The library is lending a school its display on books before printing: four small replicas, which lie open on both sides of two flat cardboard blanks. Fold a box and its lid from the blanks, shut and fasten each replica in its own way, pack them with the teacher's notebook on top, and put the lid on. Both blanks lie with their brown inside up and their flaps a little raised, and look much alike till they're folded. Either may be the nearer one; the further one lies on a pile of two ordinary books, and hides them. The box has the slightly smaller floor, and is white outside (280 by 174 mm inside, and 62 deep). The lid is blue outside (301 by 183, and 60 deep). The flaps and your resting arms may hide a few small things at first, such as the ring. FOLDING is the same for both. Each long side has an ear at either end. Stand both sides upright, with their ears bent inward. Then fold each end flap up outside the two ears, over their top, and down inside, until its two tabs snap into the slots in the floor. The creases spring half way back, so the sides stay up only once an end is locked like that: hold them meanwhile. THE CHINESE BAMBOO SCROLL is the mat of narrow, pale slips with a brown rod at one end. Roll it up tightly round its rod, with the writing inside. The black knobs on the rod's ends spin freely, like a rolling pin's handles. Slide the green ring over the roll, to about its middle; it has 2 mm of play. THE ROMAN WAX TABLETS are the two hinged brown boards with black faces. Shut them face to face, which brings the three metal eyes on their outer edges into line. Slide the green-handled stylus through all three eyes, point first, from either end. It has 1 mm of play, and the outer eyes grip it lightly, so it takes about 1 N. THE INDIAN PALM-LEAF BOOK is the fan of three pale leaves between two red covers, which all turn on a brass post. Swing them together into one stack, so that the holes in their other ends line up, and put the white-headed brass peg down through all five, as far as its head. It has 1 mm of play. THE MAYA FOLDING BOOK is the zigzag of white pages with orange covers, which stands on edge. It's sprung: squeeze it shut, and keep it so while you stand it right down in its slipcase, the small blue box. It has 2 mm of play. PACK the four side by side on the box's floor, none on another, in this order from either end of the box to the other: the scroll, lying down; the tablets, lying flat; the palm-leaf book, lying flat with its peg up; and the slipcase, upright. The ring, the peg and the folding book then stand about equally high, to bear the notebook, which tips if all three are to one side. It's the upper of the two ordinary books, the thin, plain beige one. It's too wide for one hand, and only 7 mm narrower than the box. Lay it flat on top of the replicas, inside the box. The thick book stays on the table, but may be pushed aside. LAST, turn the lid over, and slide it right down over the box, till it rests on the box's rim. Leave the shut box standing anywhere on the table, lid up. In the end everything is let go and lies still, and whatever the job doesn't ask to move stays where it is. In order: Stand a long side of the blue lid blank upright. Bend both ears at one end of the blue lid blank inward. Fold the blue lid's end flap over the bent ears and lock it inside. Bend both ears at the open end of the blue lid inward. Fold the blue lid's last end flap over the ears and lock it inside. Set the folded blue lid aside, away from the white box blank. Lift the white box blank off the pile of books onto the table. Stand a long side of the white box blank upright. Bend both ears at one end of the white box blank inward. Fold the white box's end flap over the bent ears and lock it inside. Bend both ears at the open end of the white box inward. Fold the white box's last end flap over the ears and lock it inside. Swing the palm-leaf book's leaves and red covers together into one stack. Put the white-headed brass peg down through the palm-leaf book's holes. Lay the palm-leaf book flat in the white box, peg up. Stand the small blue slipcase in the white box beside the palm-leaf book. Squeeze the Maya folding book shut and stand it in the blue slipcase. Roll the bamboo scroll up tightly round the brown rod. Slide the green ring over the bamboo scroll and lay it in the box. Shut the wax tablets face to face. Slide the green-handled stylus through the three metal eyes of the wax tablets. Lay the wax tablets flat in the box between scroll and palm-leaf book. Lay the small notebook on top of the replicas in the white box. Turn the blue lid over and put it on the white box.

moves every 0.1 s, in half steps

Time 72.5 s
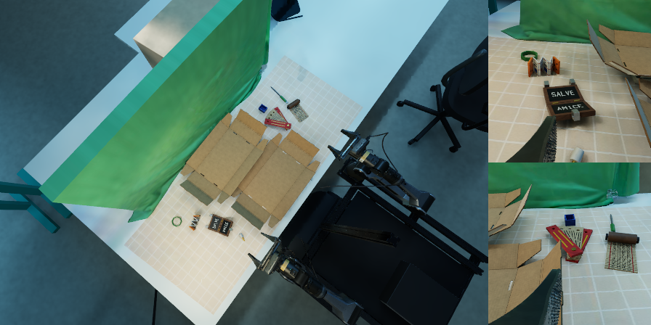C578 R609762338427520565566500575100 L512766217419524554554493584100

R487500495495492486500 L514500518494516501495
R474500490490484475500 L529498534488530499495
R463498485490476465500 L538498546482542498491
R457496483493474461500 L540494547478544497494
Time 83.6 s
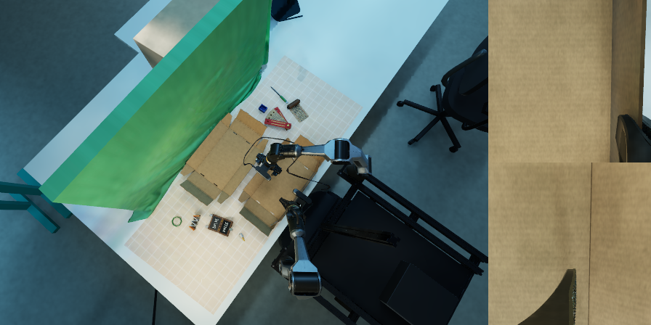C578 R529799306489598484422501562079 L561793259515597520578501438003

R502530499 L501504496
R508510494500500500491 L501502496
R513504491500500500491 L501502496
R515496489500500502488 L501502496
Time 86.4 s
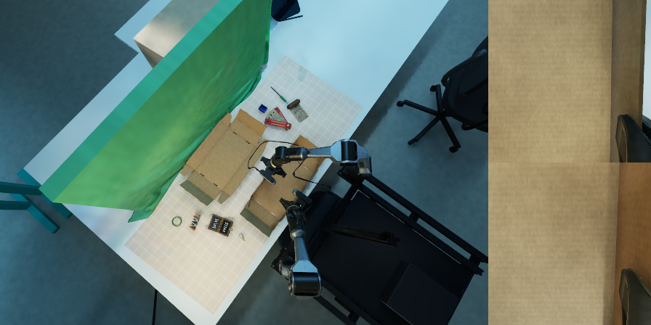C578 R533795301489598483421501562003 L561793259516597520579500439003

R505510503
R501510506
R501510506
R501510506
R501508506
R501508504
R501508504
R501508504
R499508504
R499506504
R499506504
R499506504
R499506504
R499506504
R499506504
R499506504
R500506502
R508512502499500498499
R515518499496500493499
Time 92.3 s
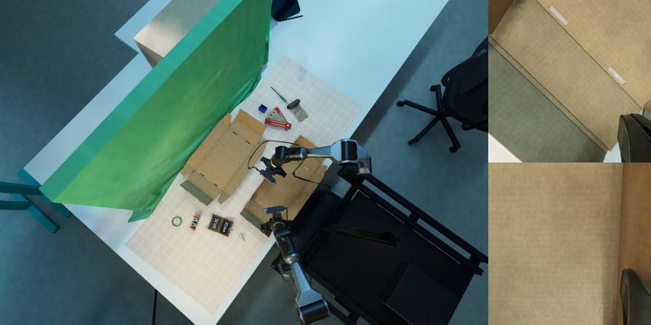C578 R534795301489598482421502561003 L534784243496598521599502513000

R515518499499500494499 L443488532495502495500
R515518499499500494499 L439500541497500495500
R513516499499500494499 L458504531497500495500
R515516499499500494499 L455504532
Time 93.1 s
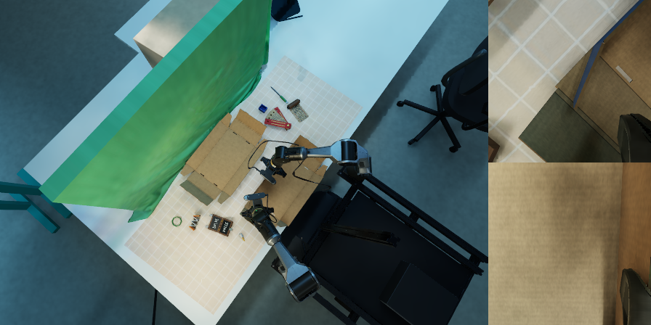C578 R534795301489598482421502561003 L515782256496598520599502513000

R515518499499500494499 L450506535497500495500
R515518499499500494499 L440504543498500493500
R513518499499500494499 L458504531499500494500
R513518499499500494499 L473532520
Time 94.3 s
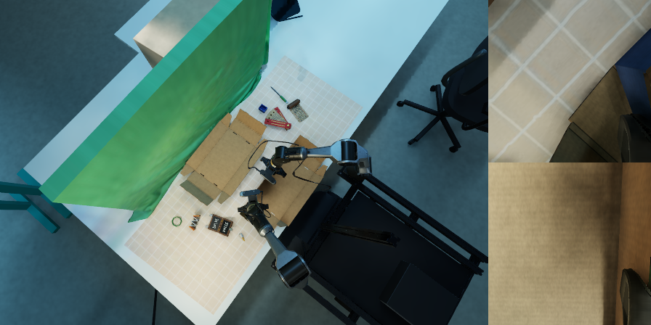C578 R534795301489598482421502561003 L512793260499598519599499511000

R515516499499500494499 L560482481
R515516499499500494499 L537460468
R513518499499500494499 L521444456
R513518499499500494499 L519440447
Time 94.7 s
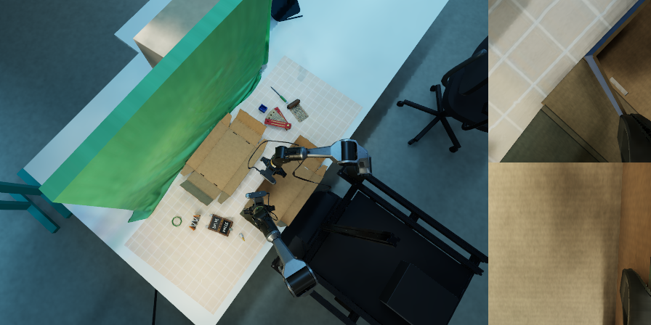C578 R534795301489598482421502561003 L517788259498598521599500512000

R515518499499500494499 L527458430499504496500
R515516499499500494499 L536474418505512495500
R515516499499500494499 L544486410510518494500
R513518499499500494499 L539494433508514492500
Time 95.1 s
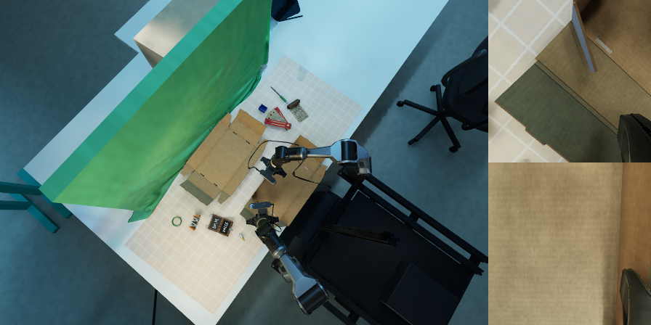C578 R534795301489598482421502561003 L521781246499597525600500506000

R515518499499500494499 L540494436514512495527
R515516499499500494499 L543492430518508500527
R513518499499500494499 L550492421524508504519
R513518499499500494499 L552498422528504513531
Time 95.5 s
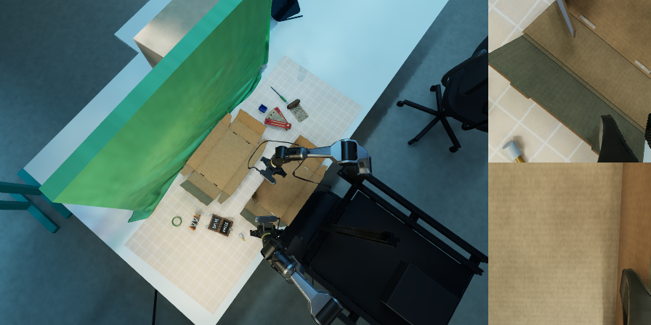C578 R534795301489598482421502561003 L525778235496593536600503503033

R515518499499500494499 L551504424530500520528
R515516499499500494499 L541508450521500513515
R515518499499500494499 L537526468513500505529
R513518499499500494499 L536538478508500500528
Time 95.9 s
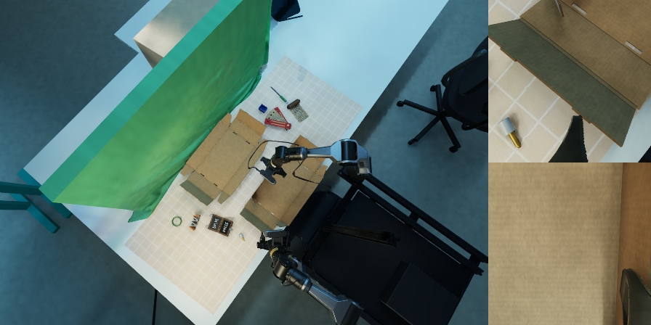C578 R534795301489598482421502561003 L530779227488588546599512504072

R515516499499500494499 L534544479507498498516
R515516499499500494499 L529540482507498498500
R515518499499500494499 L526534488507498498500
R515518499499500494499 L524530493502500490514
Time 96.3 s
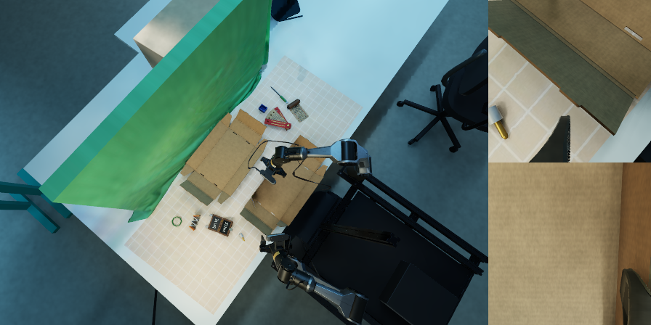C578 R534795301489598482421502561003 L532784223485586548599514507084

R515516499499500494499 L523526497500502484514
R515516499499500494499 L523526499499502479508
R515518499499500494499 L523528499499502477500
R515518499499500494499 L524528502498502475500
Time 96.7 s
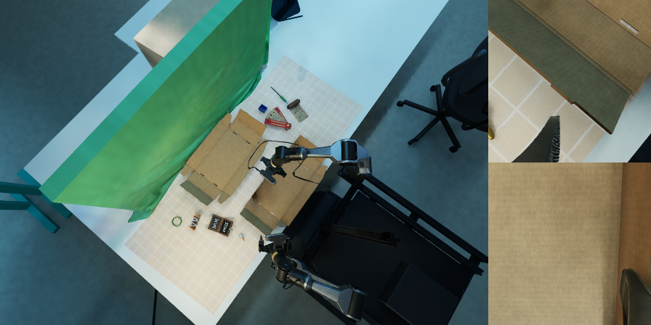C578 R534795301489598482421502561003 L533787223491588547600507506095

R513516499499500494499 L524526502498502475500
R515516499499500494499 L522520501500500482500
R515518499499500494499 L518512502501500488500
R515518499499500494499 L518508502502500492500
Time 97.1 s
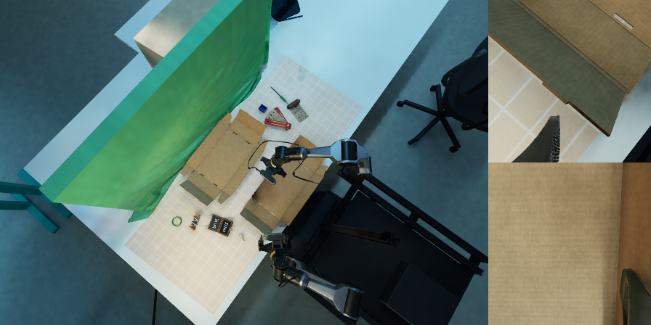C578 R534795301489598482421502561003 L534789223496589546600502505095

R513516499499500494499 L516508502502500492500
R515518499499500494499 L516508502502500492500
R513518499499500494499 L516508502502500492500
R515518499499500494499 L514506501502500492500
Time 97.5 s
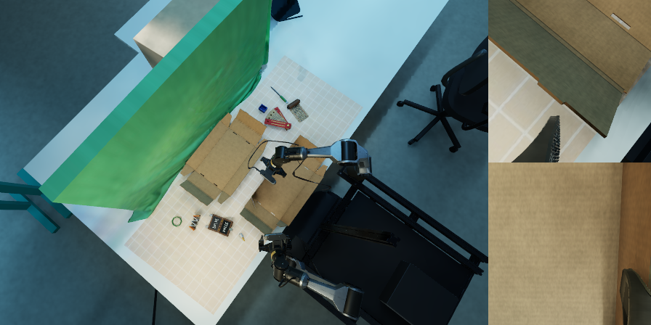C578 R534795301489598482421502561003 L535789223497589546600501505095

R515516499499500494499 L510504500
R515518499499500494499 L506502499
R513518499499500494499
R513516499499500494499
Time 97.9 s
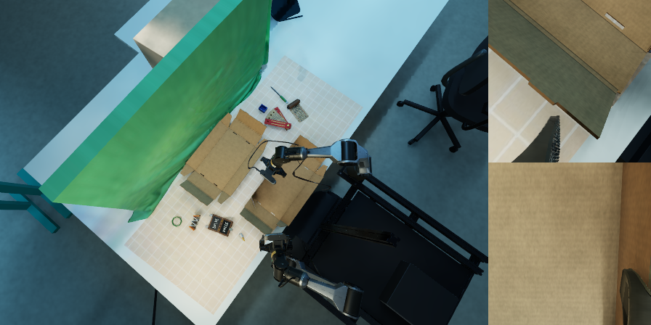C578 R534795301489598482421502561003 L536790223499588547600498505095

R515516499499500494499
R515518499499500494499
R515518499499500494499 L501524502
R515516499499500494499 L505546505
R515518499499500494499 L501562506
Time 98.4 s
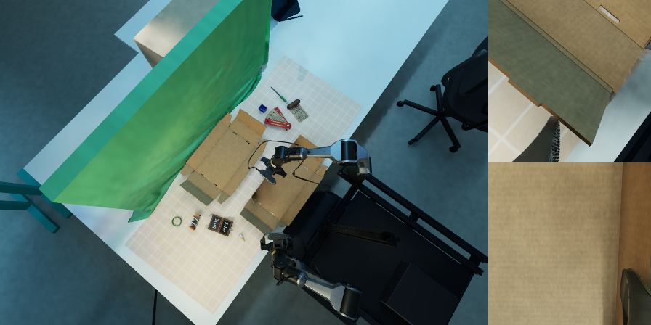C578 R534795301489598482421502561003 L538795223503588547600494505095

R513518499499500494499 L494566509501496506500
R515518499499500494499 L504542519504508507500
R515518499499500494499 L516520528508520508500
R515518499499500494499 L527504535511530505500
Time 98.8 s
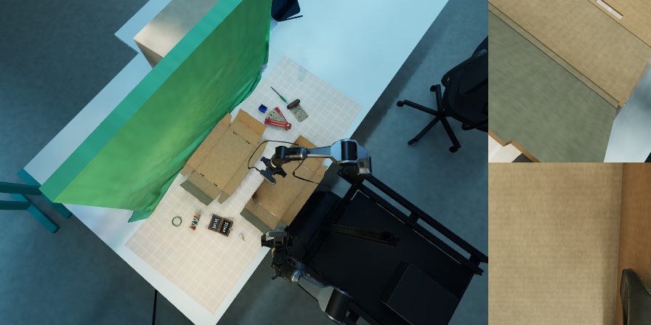C578 R534795301489598482421502561003 L540801227504587549600496499095

R513516499499500494499 L532500537512532503500
R513516499499500494499 L532494538509518506500
R515518499499500494499 L529490540505504512500
R515518499499500494499 L516486535498486510500
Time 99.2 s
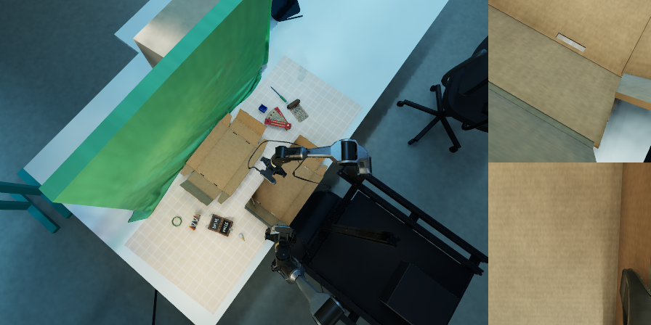C578 R534795301489598482421502561003 L546801232507586551599498489095

R513518499499502494499 L505482530499482506500
R513516499499502494499 L495480528499480506500
R513516499499502494499 L488474534502482507500
R513518499499502494499 L485464544501480506482
